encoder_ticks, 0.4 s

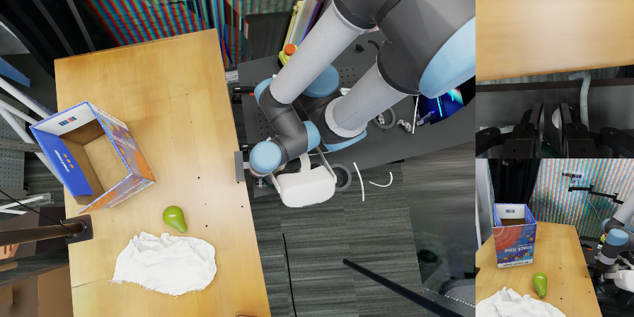R joints -157 -90 158 -158 -90 24, 177 223 -57, 1 0 -100, 0 -100 0, 13. Camera 254 340 899, -1 -17 -98, -100 8 0
267,1021,3841,251,1022,2317,13

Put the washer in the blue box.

256,1018,3850,246,1022,2306,29
